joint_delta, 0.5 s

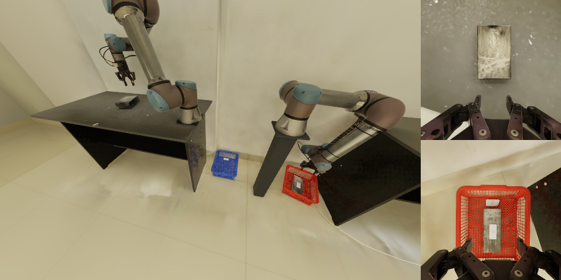R joints 4 5 102 -198 -90 -245, 161 -697 218, -1 1 -100, -35 -94 -1, 88. L joints 147 -63 86 -113 -90 42, 242 923 856, 0 0 -100, -26 96 0, 55. Camera -665 20 1112, 76 17 -62, 21 -98 0

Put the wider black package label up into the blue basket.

R500498502499500500500 L501505504491500499501
